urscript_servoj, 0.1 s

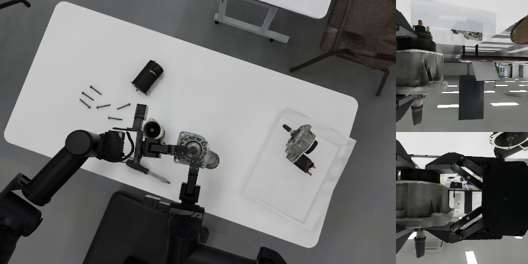R joints -57 -39 104 -129 -20 81 -65, 443 -84 229, 98 19 0, 0 1 100, 76. L joints -19 20 -27 -81 114 53 -1, 451 -51 228, 27 -96 -1, 1 0 100, 74. Camera 430 -98 1156, 9 4 -99, 36 -93 0
servoj([-0.9895, -0.6766, 1.8134, -2.2586, -0.3548, 1.4086, -1.1300]) # right
rq_move(73) # right
servoj([-0.3295, 0.3489, -0.4635, -1.4109, 1.9945, 0.9278, -0.0163]) # left
rq_move(77) # left

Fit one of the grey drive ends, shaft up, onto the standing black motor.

servoj([-0.9857, -0.6749, 1.8162, -2.2504, -0.3514, 1.4023, -1.1319]) # right
rq_move(35) # right
servoj([-0.3277, 0.3474, -0.4615, -1.4113, 1.9918, 0.9284, -0.0138]) # left
rq_move(175) # left
